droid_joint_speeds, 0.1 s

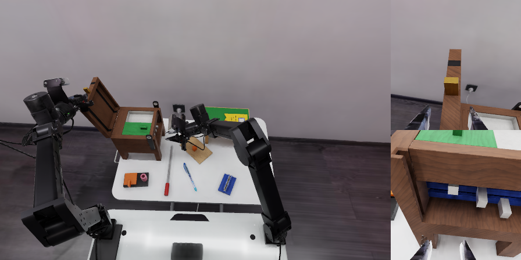R joints 34 131 87 1 -50 -40, 381 106 136, -3 90 -43, 100 7 6, 25. L joints 26 65 63 -19 28 -2, 374 387 394, 94 -7 -34, 0 -98 20, 34. Camera -185 -49 1007, 57 4 -82, 3 -100 -2

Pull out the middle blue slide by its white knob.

[0.03, 0.06, -0.34, 1.17, 0.03, 0.88, 0.72, 0.00, 0.00, 0.00, 0.00, 0.00, 0.00, 0.61]
